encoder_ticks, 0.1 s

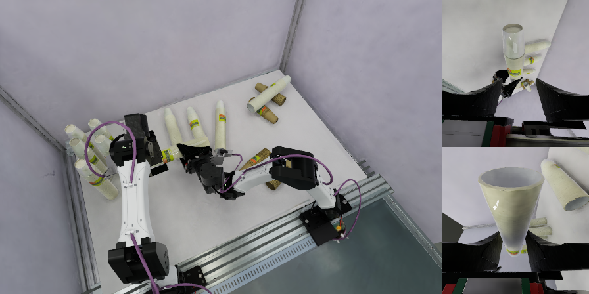R joints 58 124 71 52 55 99, 400 109 182, 100 4 -2, -2 14 -99, 46. L joints -16 94 100 -70 -8 -102, 373 195 259, 45 0 -89, 89 -1 45, 80. Camera -98 181 1002, 47 -22 -86, -43 -90 0
2712,3464,2856,2640,2679,3179,46,1871,3112,3182,1251,1960,884,80

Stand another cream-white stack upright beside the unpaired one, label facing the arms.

2710,3459,2861,2644,2674,3178,32,1871,3120,3193,1222,1950,887,80
